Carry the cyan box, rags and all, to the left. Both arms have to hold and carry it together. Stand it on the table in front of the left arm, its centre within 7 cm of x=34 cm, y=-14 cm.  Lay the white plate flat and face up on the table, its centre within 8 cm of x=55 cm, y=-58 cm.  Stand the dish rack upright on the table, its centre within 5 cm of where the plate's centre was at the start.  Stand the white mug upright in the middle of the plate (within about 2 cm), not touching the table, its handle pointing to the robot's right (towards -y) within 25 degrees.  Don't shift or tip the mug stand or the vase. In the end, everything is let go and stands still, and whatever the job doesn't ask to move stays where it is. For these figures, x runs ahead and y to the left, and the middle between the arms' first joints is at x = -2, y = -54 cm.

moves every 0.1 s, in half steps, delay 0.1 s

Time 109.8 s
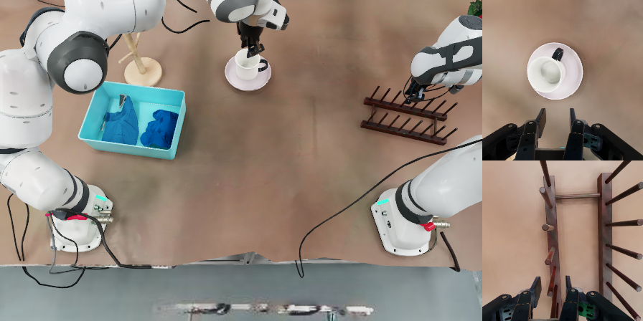C567 R655753422500600500472500404036e647607337 L509720445492599513548516413036e415633370

R500486497
R502474496
R503442497
R506414500
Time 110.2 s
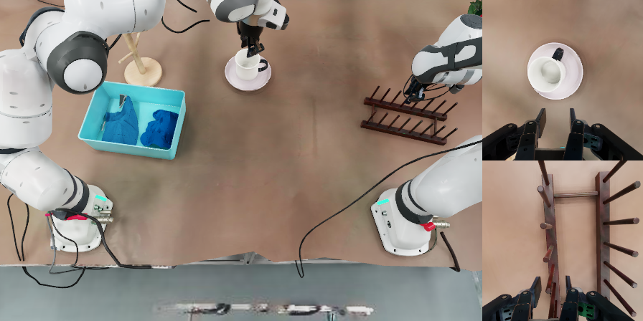C567 R654752422499600499472498404036e649607335 L509719445492599514548516413036e415633370

R508386506
R511368507505500496500
R514376507505500493500
R515392505503502492500
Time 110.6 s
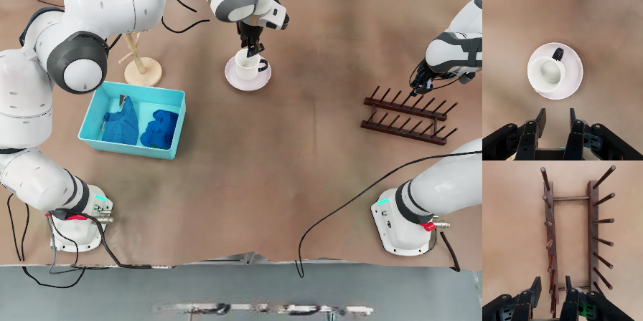C567 R653737422496600498473497404036e656607322 L509719445492599514548516413036e415633370

R517422504502502490500
R518446506501502489500
R521472506500502487500
R521490506500502487500
